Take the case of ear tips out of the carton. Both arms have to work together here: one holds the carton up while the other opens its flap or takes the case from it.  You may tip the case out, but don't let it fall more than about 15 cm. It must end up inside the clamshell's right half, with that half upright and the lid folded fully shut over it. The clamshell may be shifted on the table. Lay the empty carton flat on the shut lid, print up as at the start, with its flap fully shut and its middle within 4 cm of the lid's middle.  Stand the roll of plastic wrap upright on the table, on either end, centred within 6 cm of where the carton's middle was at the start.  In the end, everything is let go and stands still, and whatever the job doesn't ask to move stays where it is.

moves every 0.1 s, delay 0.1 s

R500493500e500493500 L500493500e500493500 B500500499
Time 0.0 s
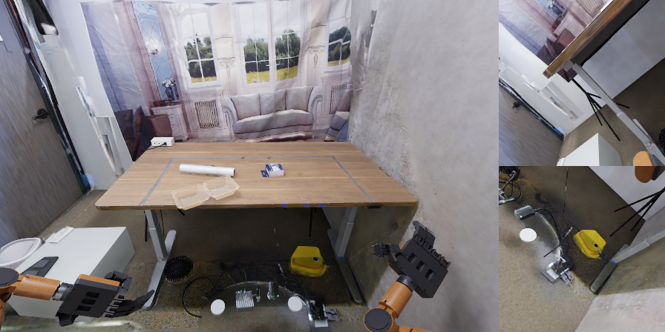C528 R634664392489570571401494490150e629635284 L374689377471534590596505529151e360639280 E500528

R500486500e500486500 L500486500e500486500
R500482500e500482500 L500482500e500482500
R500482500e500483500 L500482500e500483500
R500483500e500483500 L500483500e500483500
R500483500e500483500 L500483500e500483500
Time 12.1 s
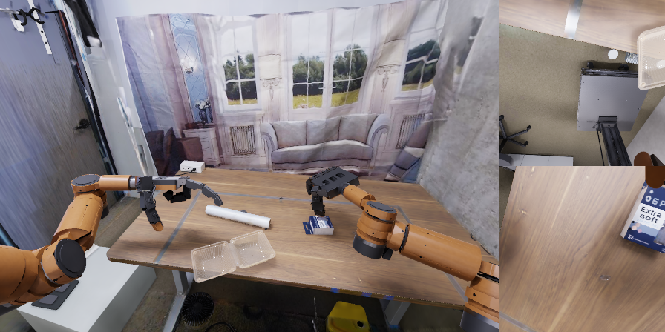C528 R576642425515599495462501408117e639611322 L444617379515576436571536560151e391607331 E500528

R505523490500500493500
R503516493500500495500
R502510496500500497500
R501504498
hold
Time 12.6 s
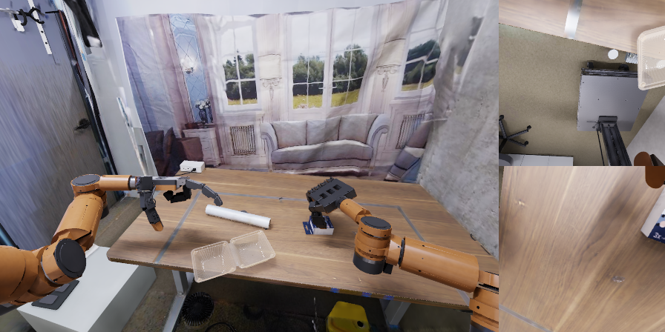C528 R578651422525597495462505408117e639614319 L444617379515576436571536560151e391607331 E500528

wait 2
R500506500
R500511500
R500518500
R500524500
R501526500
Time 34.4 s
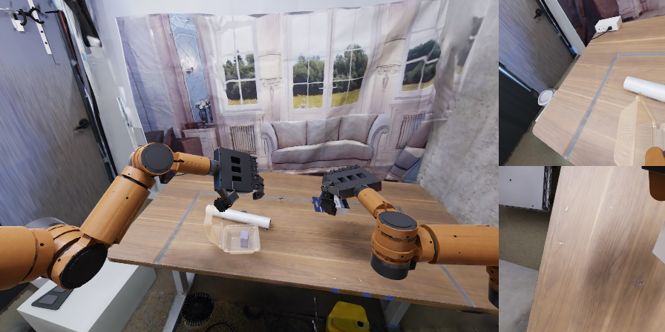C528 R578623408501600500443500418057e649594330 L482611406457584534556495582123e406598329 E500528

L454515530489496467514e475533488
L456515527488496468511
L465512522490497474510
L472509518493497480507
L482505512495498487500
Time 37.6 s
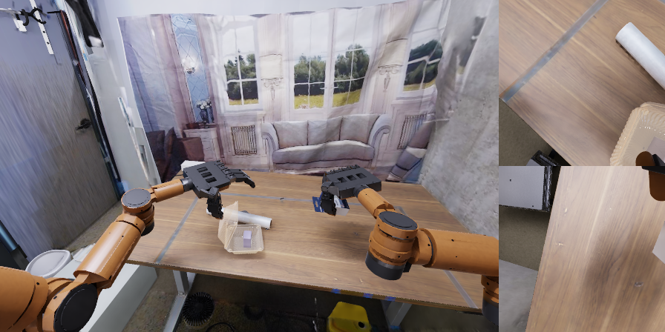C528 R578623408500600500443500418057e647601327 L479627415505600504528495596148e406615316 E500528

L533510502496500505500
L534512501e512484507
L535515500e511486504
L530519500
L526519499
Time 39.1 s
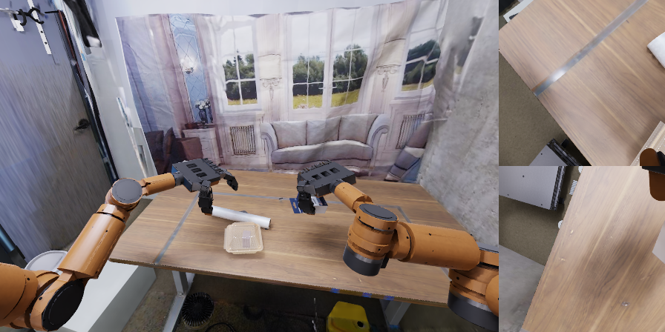C528 R553618403507600497457500410057e629600331 L463626416499600495513505599126e393618319 E500528

R446489488498489497500 L443511498497492500492
R446488489498489497500 L443512498497492501493
R445492492498489497500e457497494 L443512498498492501492
R444496495498489497500e456500490 L442512498498492501493
R447505497497489498500 L444511498497492501493e486508491
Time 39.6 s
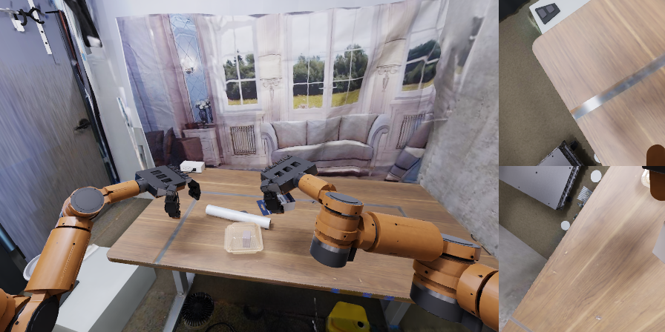C528 R523613399514599495477498403057e608595333 L431632415500600490498510599105e382626313 E500528

R452509501498489497500 L447510498497493501493e490507492
R462510503498491497500 L458508498498494501496
R470509503499493498500 L466507499499495501500
R481507502499495499500e484501492 L477505499499497500500
R489505500499497499500 L487503499
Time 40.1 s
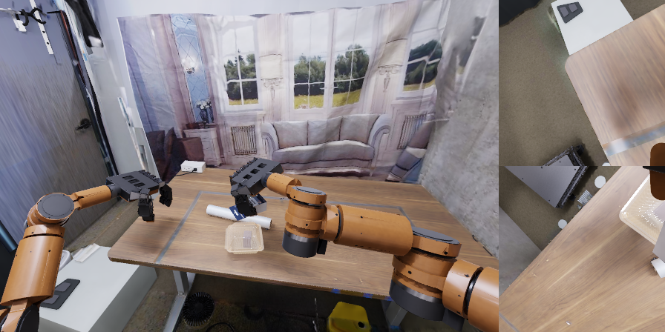C528 R502617400519598494494496400057e594590330 L408636414499599486486513598092e375629309 E500528

R493503499 L494501500
R497502498
R499502498
R499502499
hold
R499501499
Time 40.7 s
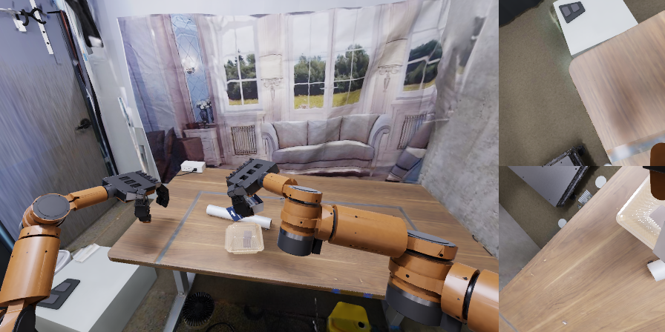C528 R500618400520598494495495400057e592591329 L406637414500599486486514598092e373629309 E500528

R500501499
hold
hold
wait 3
R500505500
R499510500
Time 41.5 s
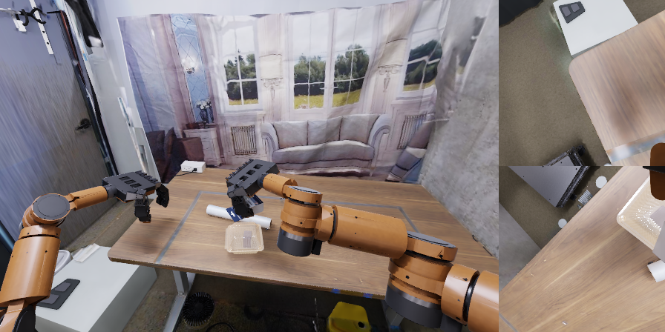C528 R500619400520598494495495400057e592592328 L406637414500599486486514598092e373629309 E500528

R499521500
R499531500
R500536500
R500538499
R500531499
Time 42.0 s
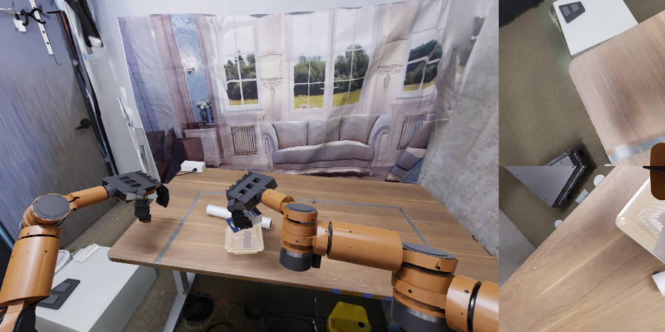C528 R499633400520598494495495400057e592597325 L406637414500599486486514598092e373629309 E500528

R501524500
R501515500
R501510500
R500505500
hold
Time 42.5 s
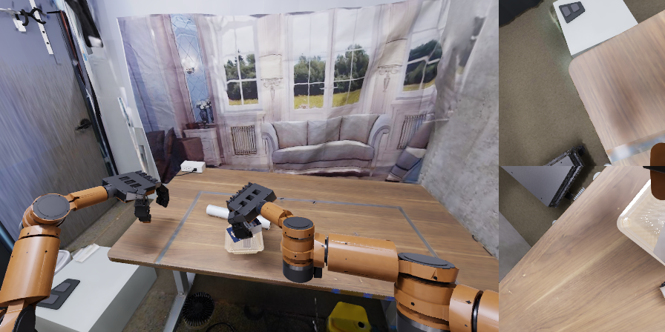C528 R499643400520598494495495400057e592601323 L406637414500599486486514598092e373629309 E500528

hold
hold
R500500500500500500507
R500500500500500500507
hold
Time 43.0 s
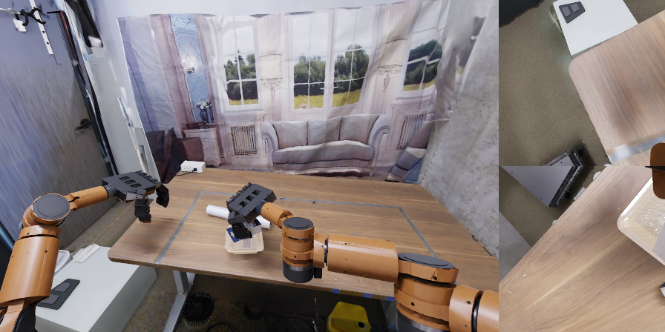C528 R499643400520598494495495400063e592601322 L406637414500599486486514598092e373629309 E500528

hold
hold
hold
R500500500500500500513
R500500500500500501513
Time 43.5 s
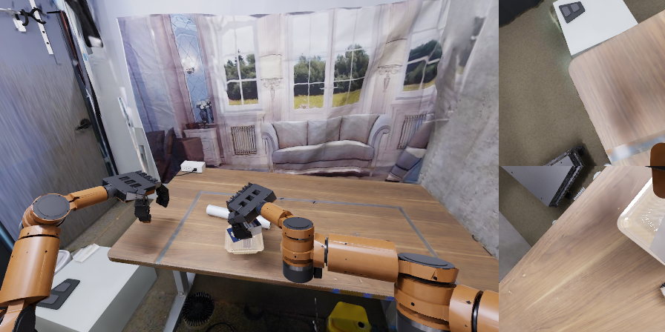C528 R499643400520598494495495400068e592601322 L406637414500599486486514598092e373629309 E500528

hold
hold
hold
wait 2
R500496500500500500513
R500493500500500500513
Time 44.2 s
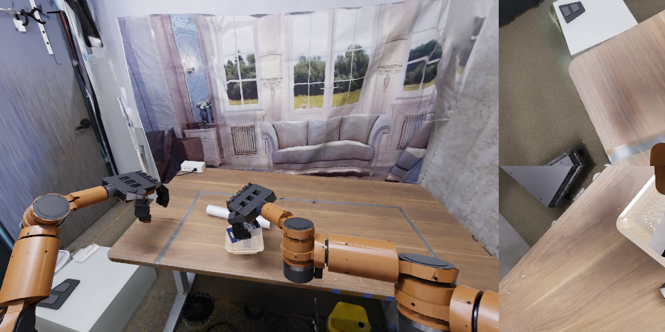C528 R499643400520598494496495400080e592601323 L406637414500599486486514598092e373629309 E500528

R499480500500500500515
R500469500500500500511
R510459502501502501509
R521453503501505502506
R539472504501508504500
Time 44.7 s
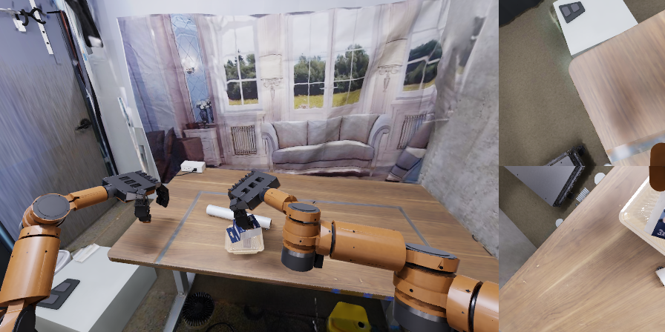C528 R503628400520598494493496400105e595598326 L406637414500599486486514598092e373629309 E500528

R554492505502511504500
R559500506502512504500
R558501506502512504500
R558502506502512503500
R558501506503512504500
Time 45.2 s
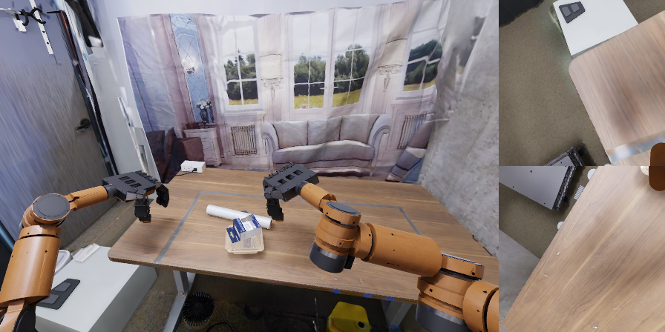C528 R532623403511599495472498404106e613606327 L406637414500599486486514598092e373629309 E500528

R558501506503512504500
R558501506502511503500
R557501506502511503500e529514487
R555501505502511504500e527512486
R545501504501509503500
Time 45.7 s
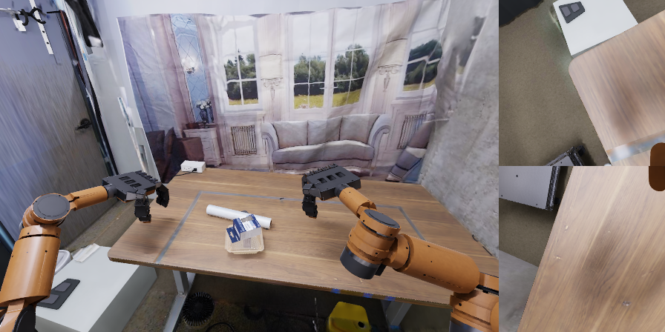C528 R564623406503600499451500413106e631613321 L406637414500599486486514598092e373629309 E500528

R536500504501507502500
R523500502501505502500
R514501501501503501500
R506500501
hold
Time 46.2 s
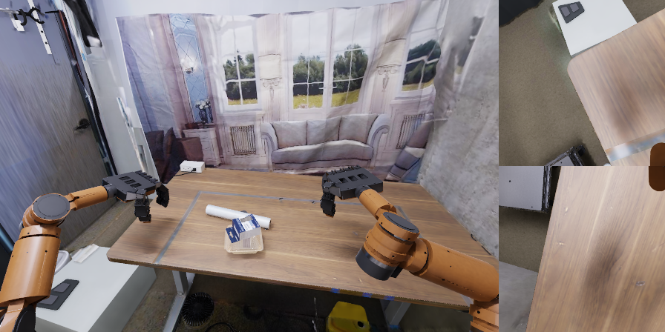C528 R579623408499600500442500418106e639615317 L406637414500599486486514598092e373629309 E500528

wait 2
B502498494
B503497488
B505496483
B506494481
B507493477
B507493476
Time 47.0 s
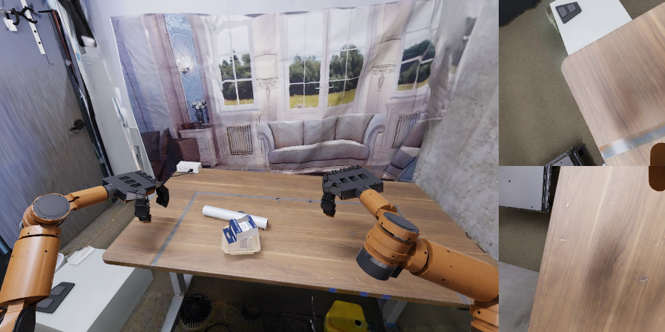C528 R580623407499600500442500419106e640615317 L407637415499599486486514598092e374629310 E500528

B507493475
B507493475
B508493475
B508493475
B508493475
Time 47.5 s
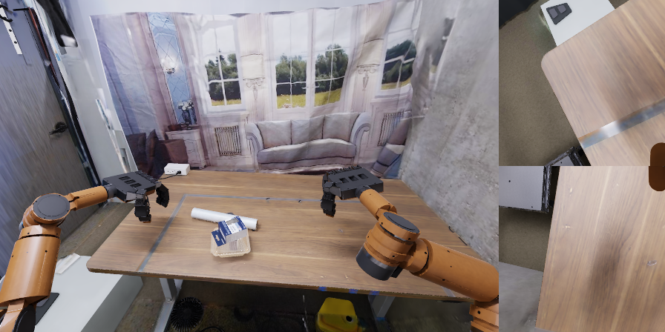C528 R579627407499600500444500417106e641619317 L406640410500599486484514598092e375633305 E500528

B508493475
B508493475
B507493475
B507493475
B507493475
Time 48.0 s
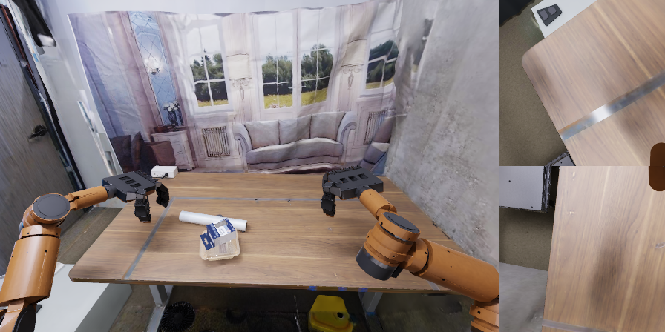C529 R578626406499600500442500418106e638619316 L405640413500599486486514598092e372633308 E500528

B508493475
B508493475
B508493475
B508494475
B508494475
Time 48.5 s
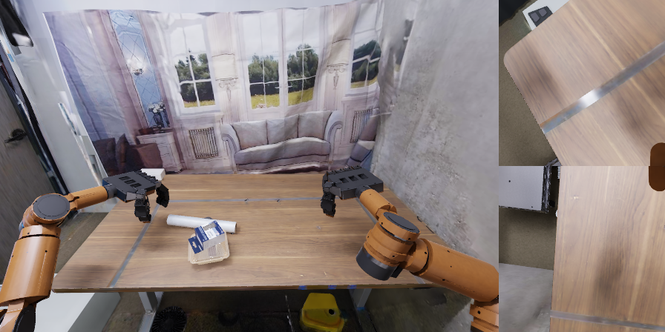C529 R580628407499600500442500418106e640621317 L407642414500599486486514598092e374635309 E500528

B508494475
B508493475
B508493475
B507493475
B507493475
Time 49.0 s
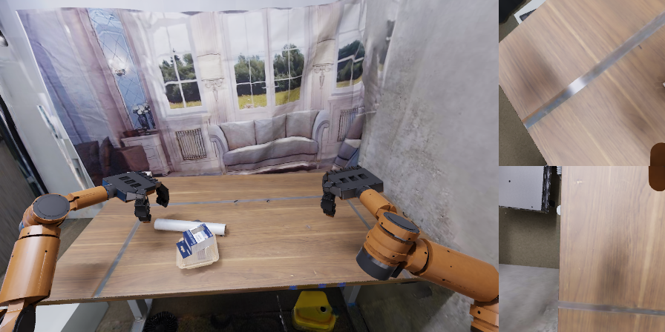C529 R576624409499600500443500418106e638616320 L403637414500599486485514598092e372630309 E500528

B507493475
B508493475
B508493475
B508493474
B506495480
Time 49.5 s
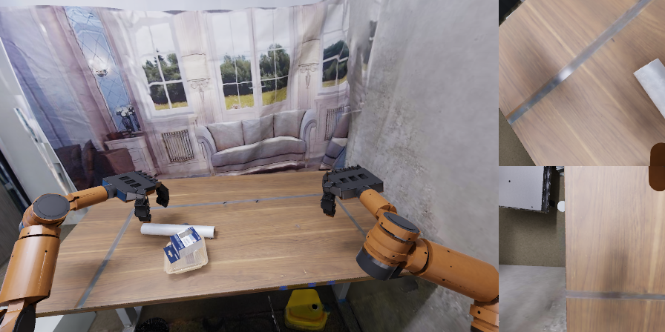C529 R579628406499600500442500419106e639620316 L406641413499599486486514598092e373634308 E500528

B505496486
B503498491
B502498494
hold
hold
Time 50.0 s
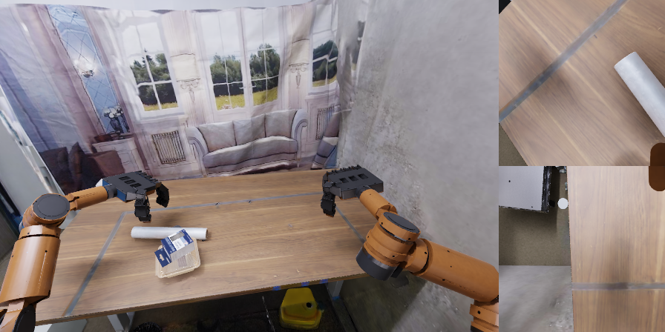C529 R578628406499600500442500418106e639620316 L405641412500599486486514598092e373634307 E500528

hold
hold
L501506500
L501513500
L504528500500499500500
L506541501
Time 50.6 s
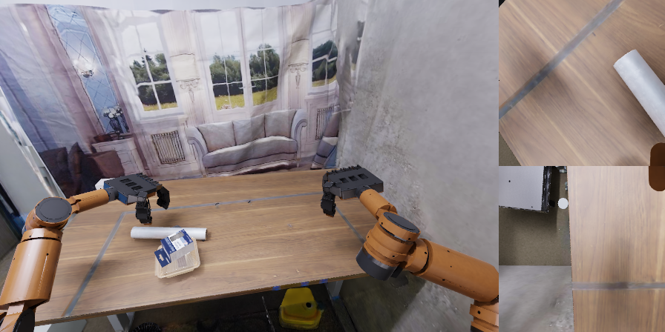C529 R578628406499600500442500418106e639620316 L405646413499599487485513598092e373635305 E500528

L506546499
L505546498
L503534497499499500493e510504488
L501523497499499499493e510503493
L501511501500500499488
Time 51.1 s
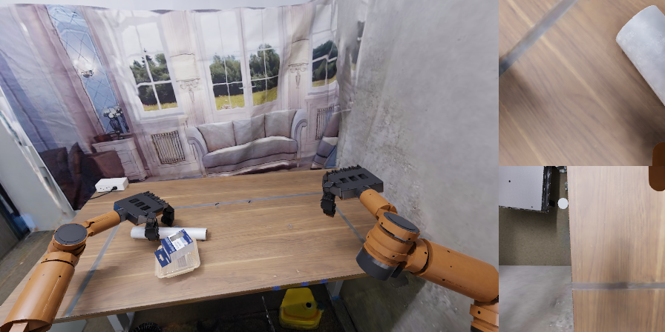C529 R578628406499600500442500418106e639620316 L407667413499599486484513598084e377639297 E500528

L501503503500500500488
L501500504500500500487
L501500504500500500487
L500500503500500500486
L500500501500500500487
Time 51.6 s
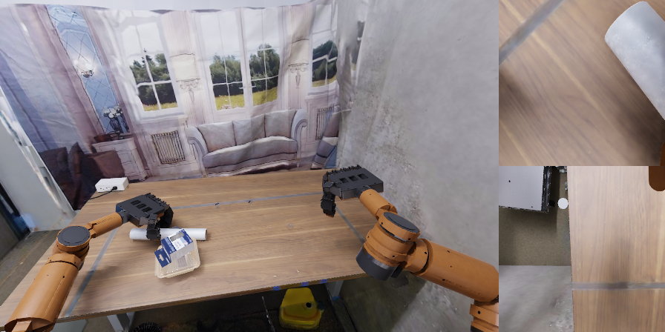C529 R578628406499600500442500418106e639620316 L407669414499599486484513598052e377638297 E500528

L500500501500500500485
L500500500500500500487
L500499500500500500495
hold
hold
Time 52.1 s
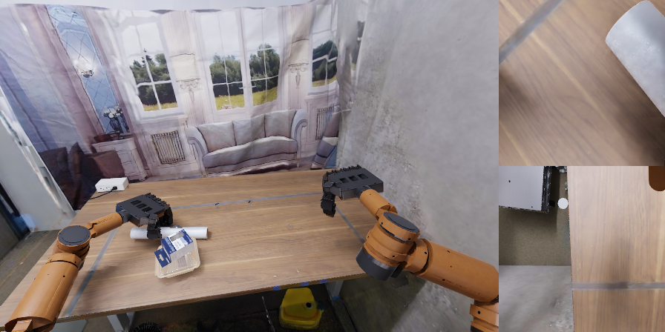C529 R578628406499600500442500418106e639620316 L407669414499599486484514598030e377638298 E500528

hold
hold
L500500500500500500495
L500500500500500500495
hold
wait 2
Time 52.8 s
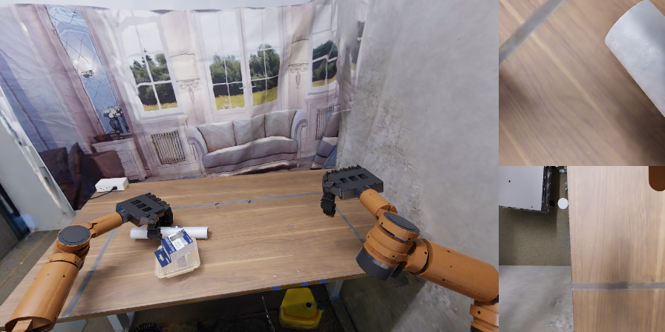C529 R578628406499600500442500418106e639620316 L407669414499599486484513598027e377638298 E500528

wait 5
L500493500
L500486500
L505472501502502503500
L510459502504504505500
L524457505509509510500
L537459507513514516500
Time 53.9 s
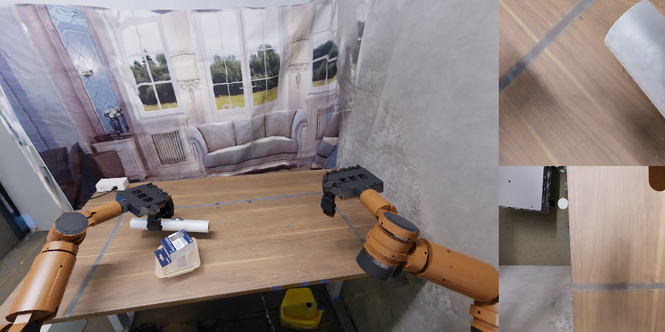C529 R578628406499600500442500418106e639620316 L412655415492599491489508599026e378636302 E500528

L544463506514516518500
L546465507514516518500e517487517
L548467507514516518500e520486517
L551468507515517518500
L552472507515517518500
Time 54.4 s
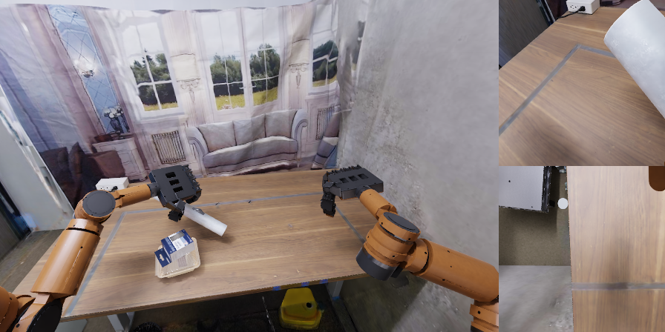C529 R578628406499600500442500418106e639620316 L436636418460588526522482596026e385629311 E500528

L552475507515516518500
L553477506515516519500
L555479506514517519500
L556482507514517518500e528475514
L556484507515516518500e531474511
